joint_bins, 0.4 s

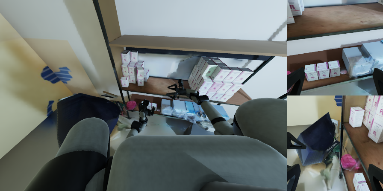R joints -1 33 -1 -96 21 1 -69, 562 -145 196, 33 92 -21, 94 -34 0, 89. L joints 29 16 -21 -116 -6 9 -4, 495 15 86, 88 -40 -26, -41 -91 1, 89. Torso joints 680. Base. Camera 65 62 657, 69 0 -72, 0 -100 0

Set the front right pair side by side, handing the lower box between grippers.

127 128 128 129 128 128 128 253 128 128 128 128 128 128 128 253 128 143 124 131
